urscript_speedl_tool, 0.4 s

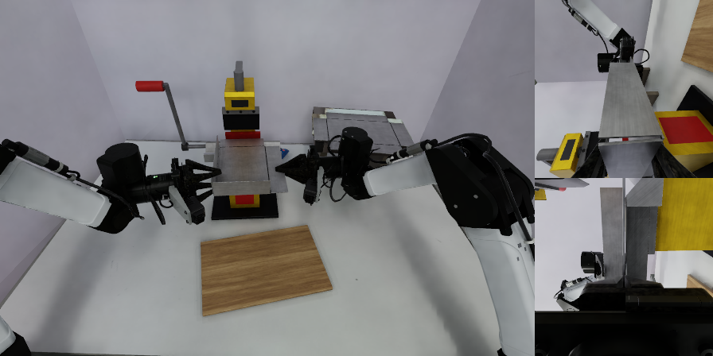R 36 421 508, -100 0 -8, 0 100 -2, 2. L -110 400 446, 96 6 29, -6 100 -4, 41. Camera 589, 1 66 75, 100 -1 0

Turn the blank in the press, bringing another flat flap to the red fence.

speedl(in_tool([0.001, -0.001, 0.002, 0.01, -0.01, -0.01]), a=5) # right
rq_move(114) # right
speedl(in_tool([-0.002, 0.009, -0.001, -0.02, -0.03, -0.05]), a=5) # left
rq_move(7) # left
